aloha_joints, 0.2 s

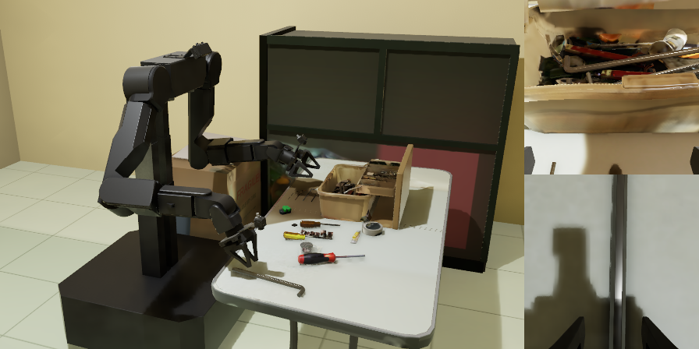R joints -6 39 8 -90 -39 -13 58, 430 -416 47, 53 -7 -85, -12 -99 0, 36. L joints -5 -5 1 105 5 0 -32, 437 230 98, 92 -1 -38, -1 -100 0, 99. Camera 936 -1734 818, -32 88 -34, 94 34 0
[-0.090, -0.091, 0.025, 1.826, 0.091, -0.008, -0.558, 0.99, -0.097, 0.676, 0.144, -1.575, -0.676, -0.235, 1.017, 0.36]

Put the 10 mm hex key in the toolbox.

[-0.094, -0.093, 0.027, 1.822, 0.093, -0.010, -0.551, 0.99, -0.097, 0.655, 0.161, -1.517, -0.671, -0.231, 1.007, 0.38]
